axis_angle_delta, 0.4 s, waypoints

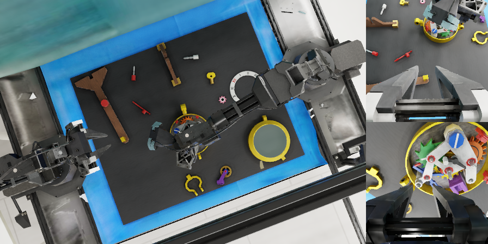R -101 13 82, -11 -10 -99, 84 -55 -4, 27. L 2 248 246, 0 -77 -63, -100 -1 1, 25. Camera -108 43 1361, 7 -2 -100, -35 -94 0

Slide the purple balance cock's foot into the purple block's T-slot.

right position: -6.2 -2.5 1.0; rotation: 0.09 0.23 0.97 37.2; gripper: 2.6
left position: 0.0 0.0 0.0; rotation: -0.66 0.59 -0.46 0.1; gripper: 2.5
